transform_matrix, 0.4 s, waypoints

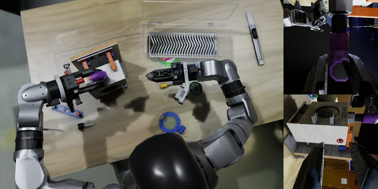R 254 -90 139, 38 91 -14, 6 13 99, 31. L 301 41 224, -9 -96 -26, 100 -9 0, 23. Camera 100 19 931, 15 -8 -99, -46 -89 0
right matrix: -0.923 0.055 0.382 0.254 0.386 0.133 0.913 -0.090 0.000 0.990 -0.144 0.139; gripper: 0.031
left matrix: 0.022 0.996 -0.092 0.301 0.261 -0.094 -0.961 0.041 -0.965 -0.003 -0.262 0.224; gripper: 0.023

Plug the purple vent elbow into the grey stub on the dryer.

right matrix: -0.922 0.056 0.382 0.254 0.386 0.133 0.913 -0.090 0.000 0.989 -0.145 0.139
left matrix: 0.020 0.996 -0.090 0.302 0.278 -0.092 -0.956 0.040 -0.960 -0.006 -0.279 0.215; gripper: 0.000
